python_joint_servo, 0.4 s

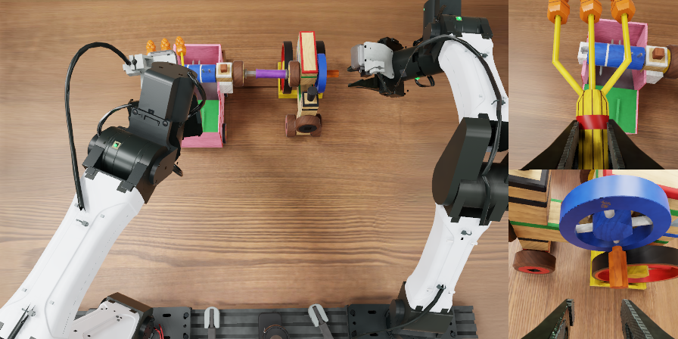R joints -6 127 108 -63 -47 -99, 468 -180 144, 17 72 -68, 97 0 25, 33. L joints -24 77 71 -42 -21 -23, 359 161 262, 71 8 -70, 12 -99 1, 19. Camera 20 23 905, 32 0 -95, -2 -100 -1
right.servo_j([-0.099, 2.223, 1.889, -1.103, -0.827, -1.736])
right.gripper.move(0.033)
left.servo_j([-0.420, 1.348, 1.245, -0.742, -0.365, -0.395])
left.gripper.move(0.019)

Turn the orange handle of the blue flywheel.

right.gripper.move(0.034)
left.servo_j([-0.487, 1.243, 0.951, -0.559, -0.344, -0.353])
left.gripper.move(0.000)
